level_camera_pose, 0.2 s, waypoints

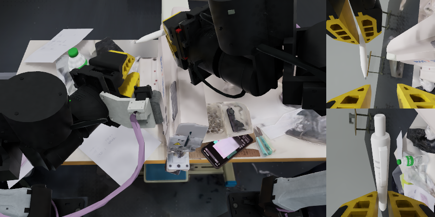R 19 256 306, -52 36 77, 29 93 -24, 10. L -50 289 252, 51 14 85, 18 95 -27, 28. Camera 706, 2 85 52, 100 -2 0
R505564327448536577529593476010 L488572313551514585518595473028

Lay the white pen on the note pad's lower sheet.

R505565326448537577529592476004 L487567312550509586526593475028
